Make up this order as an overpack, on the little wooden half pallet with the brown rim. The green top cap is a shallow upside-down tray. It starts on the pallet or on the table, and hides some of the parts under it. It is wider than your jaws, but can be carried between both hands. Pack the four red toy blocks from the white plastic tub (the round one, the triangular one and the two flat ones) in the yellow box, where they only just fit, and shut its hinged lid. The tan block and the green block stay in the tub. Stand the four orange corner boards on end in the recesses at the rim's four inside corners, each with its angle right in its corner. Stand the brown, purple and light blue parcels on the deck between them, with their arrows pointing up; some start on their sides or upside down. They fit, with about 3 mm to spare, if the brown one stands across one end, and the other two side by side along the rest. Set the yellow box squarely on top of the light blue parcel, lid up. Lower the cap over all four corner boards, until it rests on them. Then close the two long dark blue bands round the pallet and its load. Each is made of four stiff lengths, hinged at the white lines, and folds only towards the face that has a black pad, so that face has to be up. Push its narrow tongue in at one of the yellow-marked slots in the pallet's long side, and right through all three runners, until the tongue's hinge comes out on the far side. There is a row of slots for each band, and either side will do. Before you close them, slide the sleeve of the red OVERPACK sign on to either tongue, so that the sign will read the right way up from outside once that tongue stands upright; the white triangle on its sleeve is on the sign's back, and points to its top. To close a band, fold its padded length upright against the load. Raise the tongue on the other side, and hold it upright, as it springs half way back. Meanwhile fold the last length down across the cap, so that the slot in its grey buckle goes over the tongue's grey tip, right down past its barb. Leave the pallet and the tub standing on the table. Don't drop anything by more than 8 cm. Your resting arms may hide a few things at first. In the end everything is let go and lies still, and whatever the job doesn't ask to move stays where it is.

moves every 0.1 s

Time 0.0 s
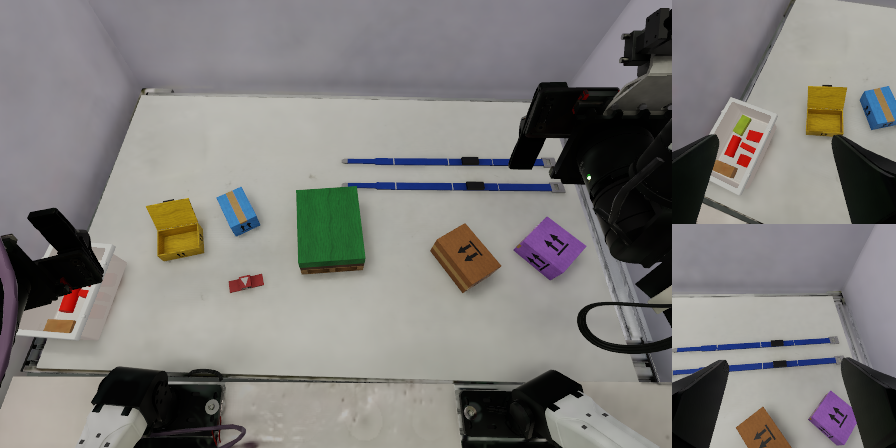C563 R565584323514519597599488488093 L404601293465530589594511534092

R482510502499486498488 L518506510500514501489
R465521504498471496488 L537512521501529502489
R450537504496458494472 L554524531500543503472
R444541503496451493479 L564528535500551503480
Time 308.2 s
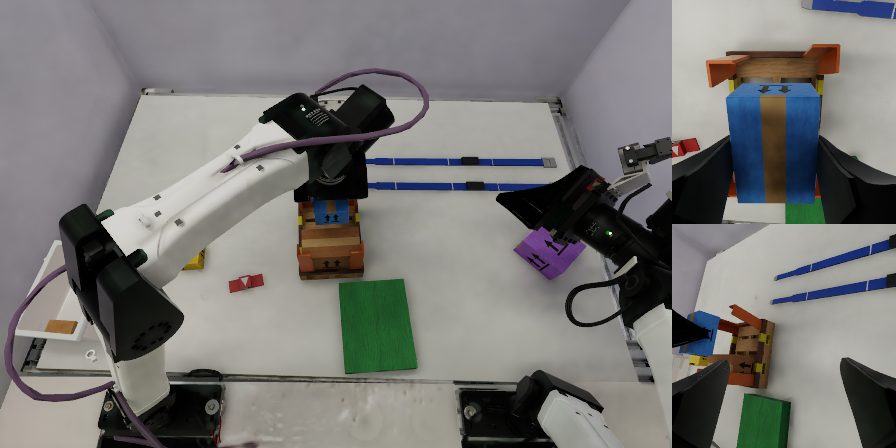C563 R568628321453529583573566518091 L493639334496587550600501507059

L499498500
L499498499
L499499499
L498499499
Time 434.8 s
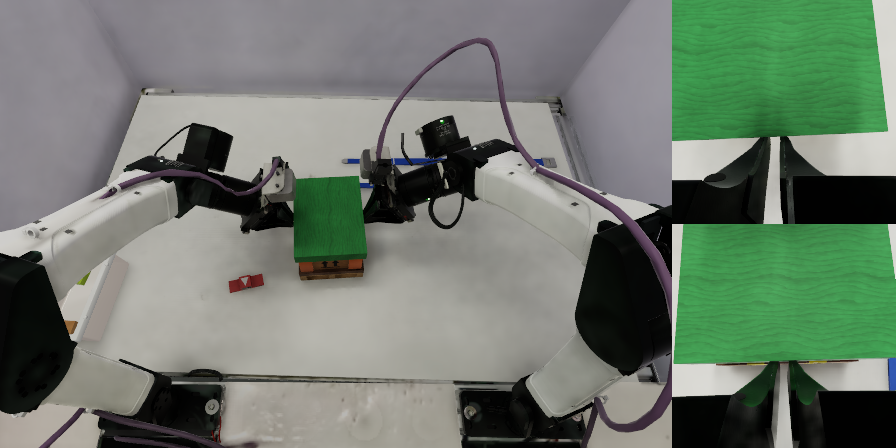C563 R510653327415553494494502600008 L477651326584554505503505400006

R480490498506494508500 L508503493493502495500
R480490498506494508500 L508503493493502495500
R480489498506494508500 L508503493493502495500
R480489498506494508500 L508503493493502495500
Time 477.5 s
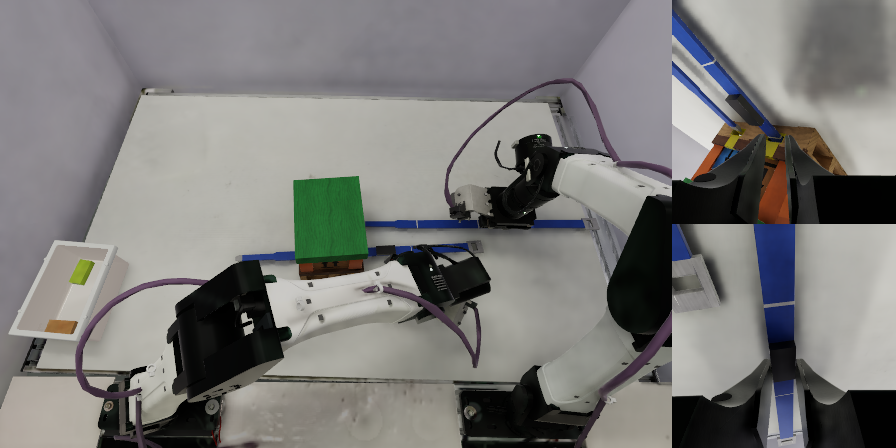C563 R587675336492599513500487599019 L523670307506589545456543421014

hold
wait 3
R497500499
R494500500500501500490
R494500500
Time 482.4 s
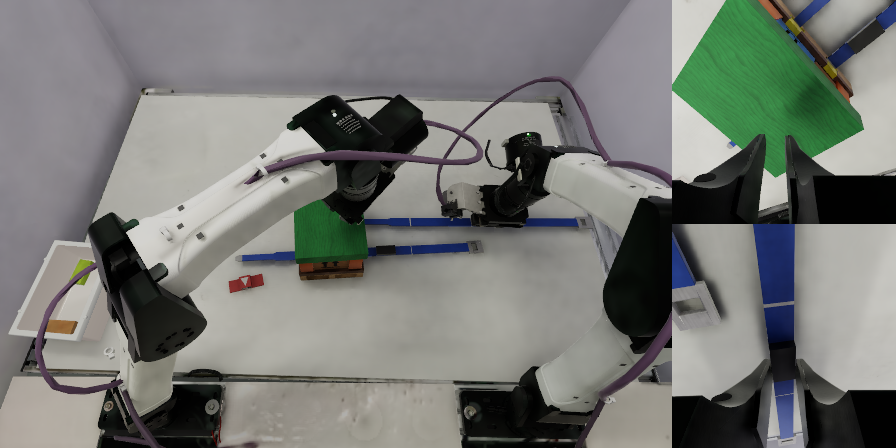C563 R583674336492599514501486599019 L498636325505592538578520441014

L469491524498447473500
L469491525499448473500
L475502523500457476500
L480513521501466480500
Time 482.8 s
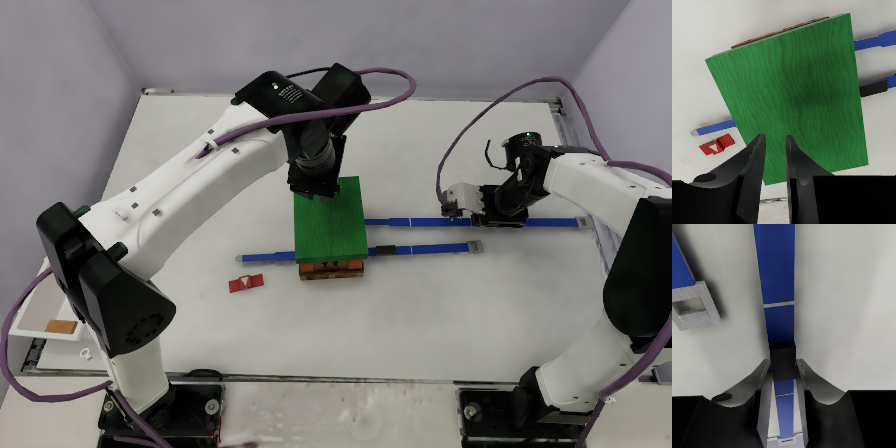C563 R583674336492599514501486599019 L487637333505592538599501483014

L488524511501479487500
L494529505501488492500
L492531491495494499500
L487530481490497504500
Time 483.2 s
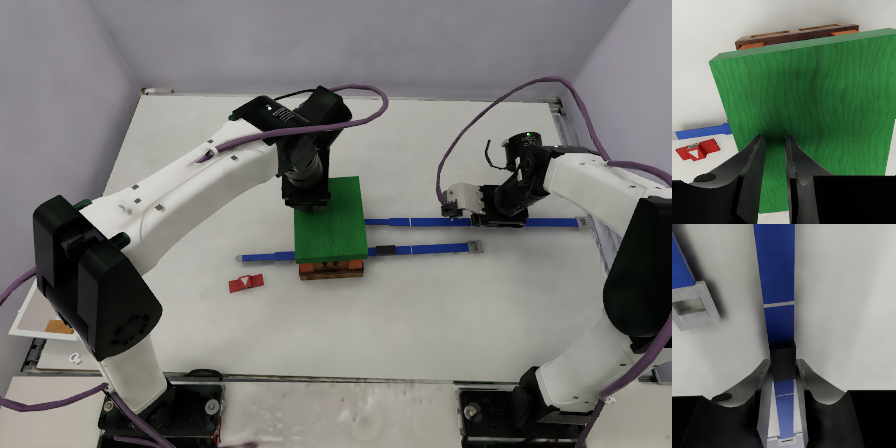C563 R583674336492599514501486599019 L484647333504594535600497495014

L483536473484499508500
L477554463477500513500
L479552472483500514500
L479550480488501516500
L479550480488501516500
L478550480488500515500
L478550480487500514500
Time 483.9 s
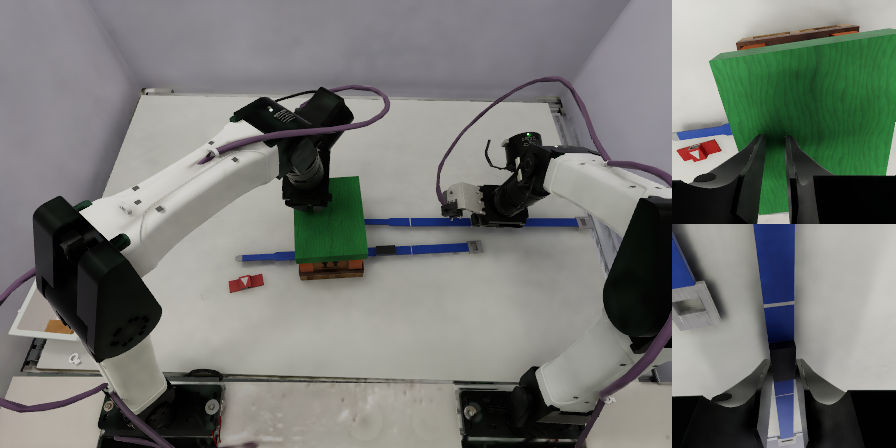C563 R583674336492599514501486599019 L484647333504593536600498495014

L478550480486500514500
L478550480486500514500
L478550480486500514500
L478551480486500514500
L478550480486500514500
R497500501499499500506 L478550480486500514500
R494500501498499499500 L478550480486500514500
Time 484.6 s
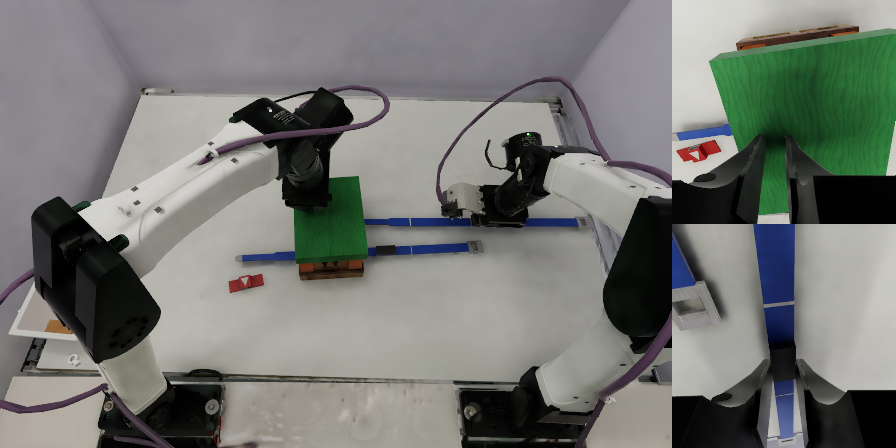C563 R583674336492599514501486599019 L484647333504593536600498495014

R492499502497499498500 L478551480486500514500
R490499503497499497500 L478550480486500514500
R491498505497499496500 L478550480486500514500
R491500505497500497500 L478550480486500514500
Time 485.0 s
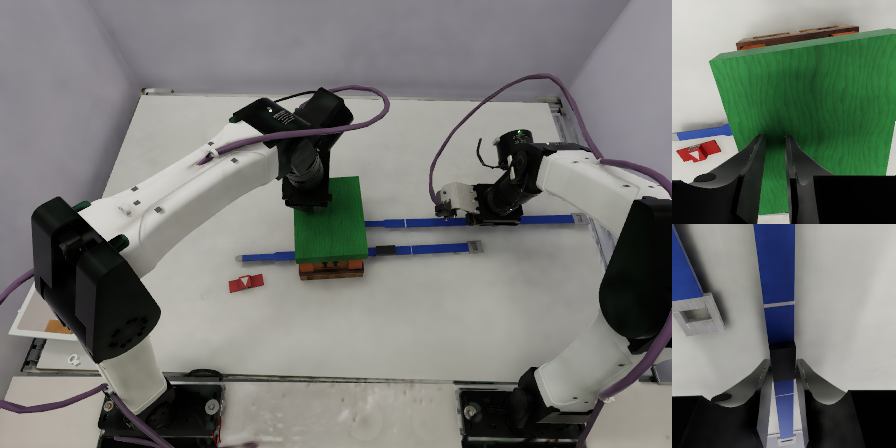C563 R580673337494599513498487599020 L484647333504593536600498495014

R492502504497500498500 L478550480486500514500
R492503504497501499500 L478550480486500514500
R492503504 L478550480486500514500
R491503505498500499500 L478551480486500514500
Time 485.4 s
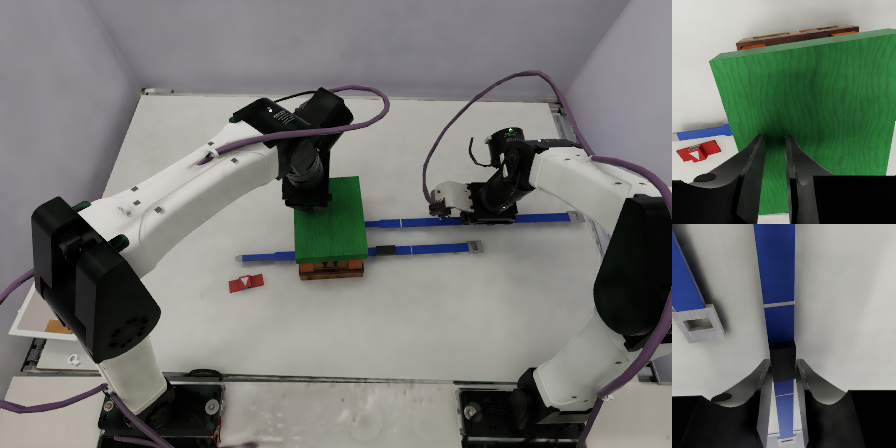C563 R577673337494599511498488599020 L484647333504593536600498495014

R490503506 L478550480486500514500
R490502506 L478550480486500514500
R492502506 L478550480486500514500
R492502505 L478550480486500514500
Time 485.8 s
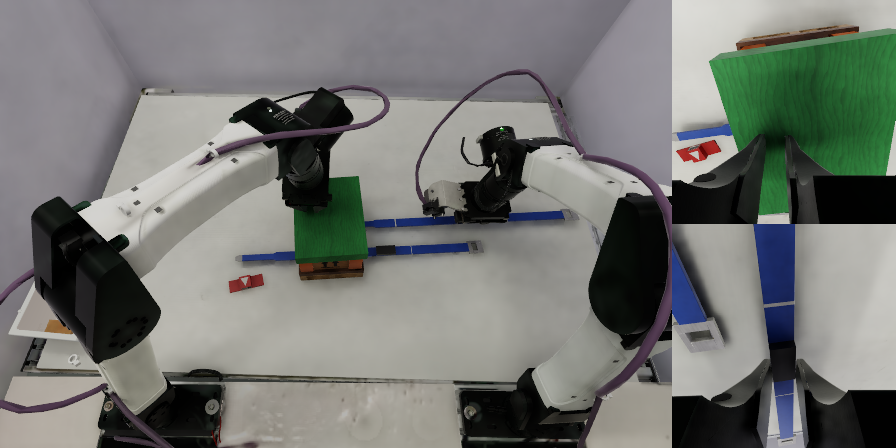C563 R575673338494599511496488599020 L484647333504593536600498495014

R492502505 L478550480486500514500
R490503505500502499500 L478550480486500514500
R490502505 L478550480486500514500
R490502505 L478550480486500514500
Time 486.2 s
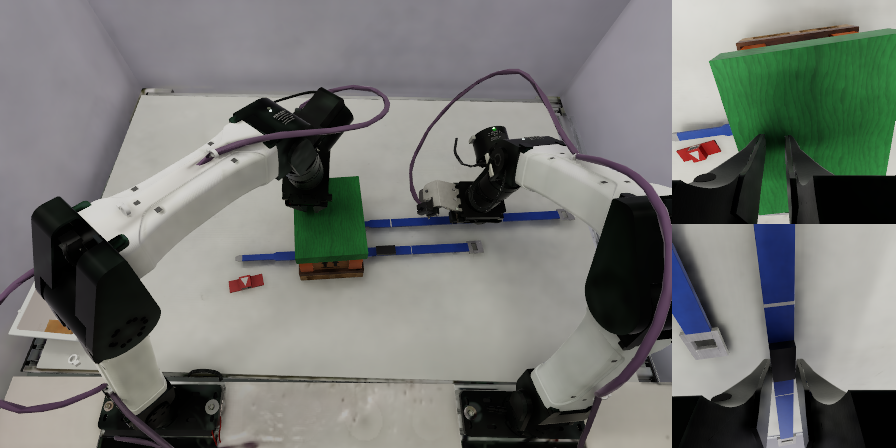C563 R572673338495599511497489599020 L484647333504593536600498495014

R490502505 L478550480486500514500
R490502506 L478550480486500514500
R490502506 L478550480486500514500
R490502507 L478551480486500514500
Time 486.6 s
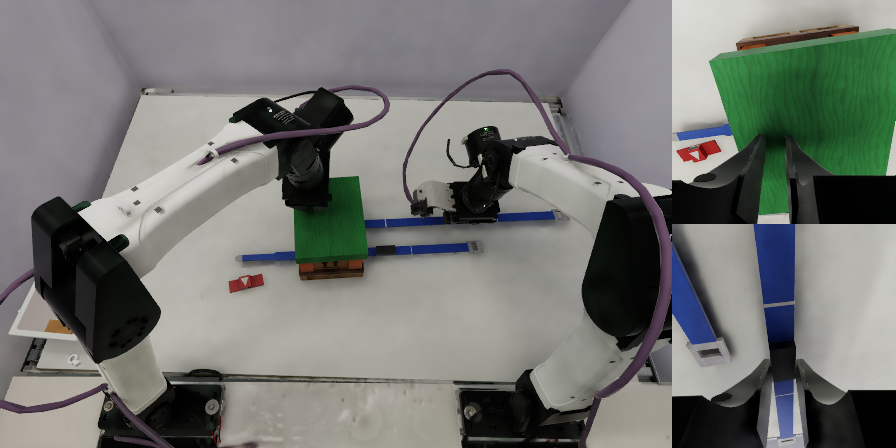C563 R569672338495599511497489599020 L484647333504593536600498495014

R490502507 L478551480486500514500
R489502507501501500500 L478550480486500514500
R489502506 L478550480486500514500
R489502506 L478550480486500514500
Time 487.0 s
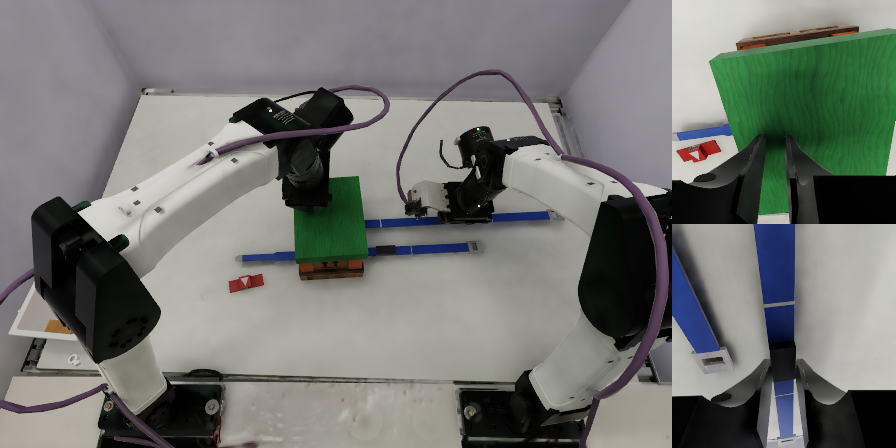C563 R567672337495599511497489599020 L484647333504593536600498495014

R489502506 L478551480486500514500
R488502506 L478551480486500514500
R487502506 L478550480486500514500
R487502506 L478550480486500514500
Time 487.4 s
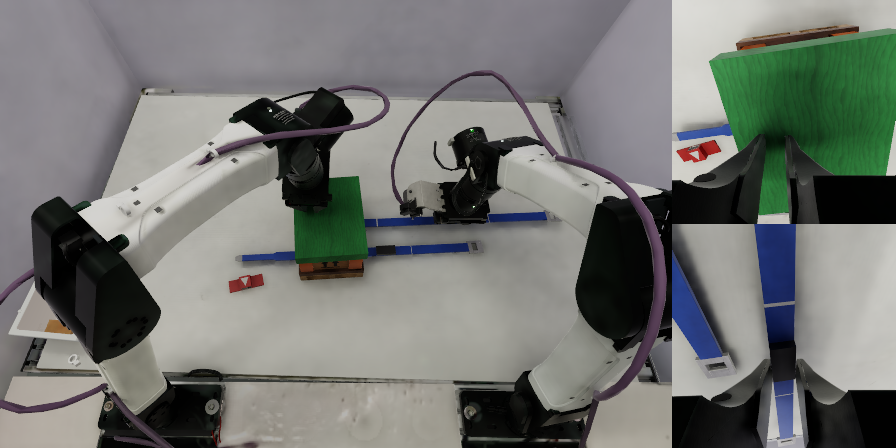C563 R564672337495599512497488599020 L484647333504593536600498495014

R486502506500499503500 L478550480486500514500
R486503507500499504500 L478550480486500514500
R486503507500499505500 L478550480486500514500
R483503507500499506500 L478551480486500514500
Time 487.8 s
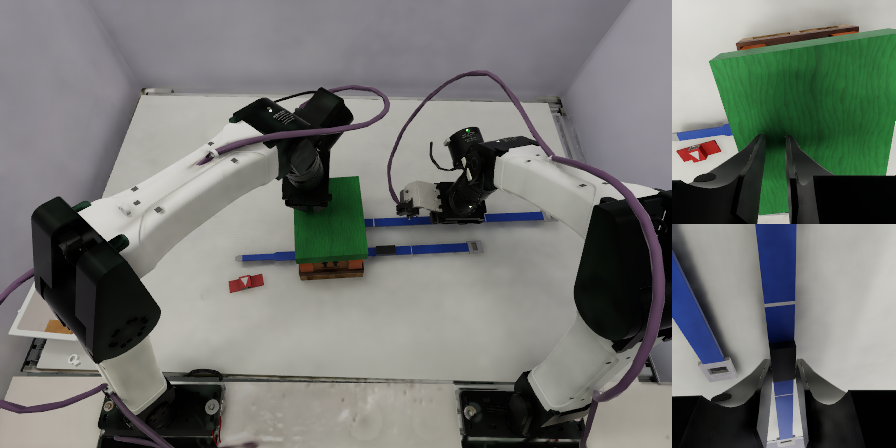C563 R563672337495599512497488599020 L484647333504593536600498495014

R481503508500499508500 L478550480486500514500
R480502508500499508500 L478550480486500514500
R479502508500499509500 L478550480486500514500
R479502508500498509500 L478550480486500514500
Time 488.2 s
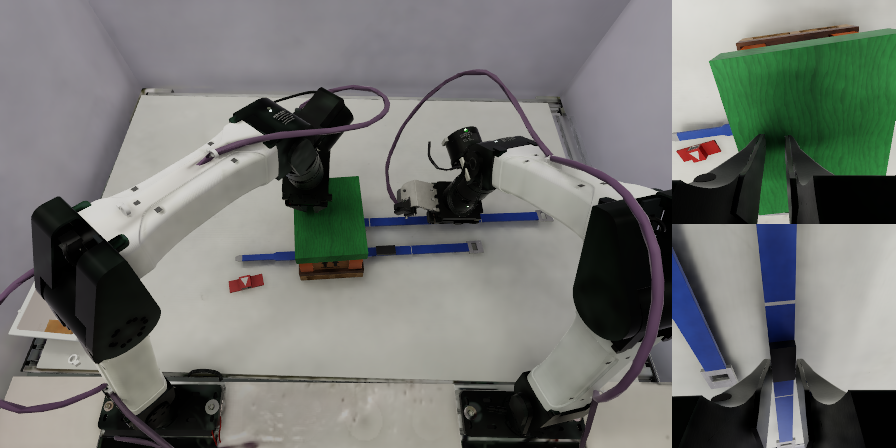C563 R560672337491599512497488599020 L484647333504593536600498495014

R478502509501498509500 L478550480486500514500
R478502509501498509500 L478551480486500514500
R477502509501498509500 L478550480486500514500
R477501509501499509500 L478550480486500514500
